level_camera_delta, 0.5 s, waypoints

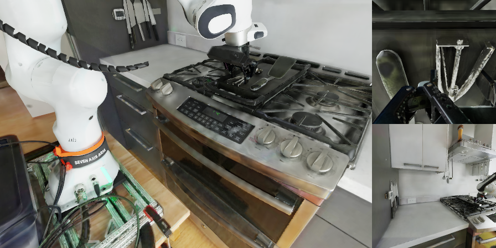R 215 295 711, 24 94 24, -68 -1 73, 56. Camera 371, -1 59 81, 100 2 0

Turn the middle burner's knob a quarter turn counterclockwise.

R512496508500499498510
